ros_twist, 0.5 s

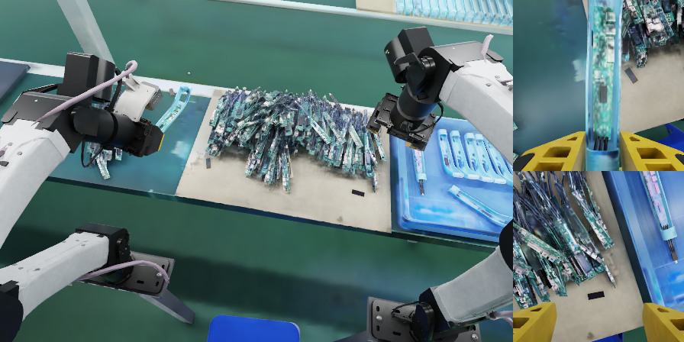R 334 -208 174, 27 -9 -96, -33 -95 -1, 57. L 235 284 177, 52 -18 -84, -26 -97 5, 21. Camera -122 -5 718, 50 10 -86, 18 -98 0

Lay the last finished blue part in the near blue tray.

right_twist: {linear: {x: 0.000, y: 0.042, z: 0.005}, angular: {x: 0.05, y: 0.08, z: -0.10}}
right_gripper: {position: 0.058}
left_twist: {linear: {x: -0.013, y: -0.103, z: -0.002}, angular: {x: 0.02, y: -0.01, z: -0.16}}
left_gripper: {position: 0.008}
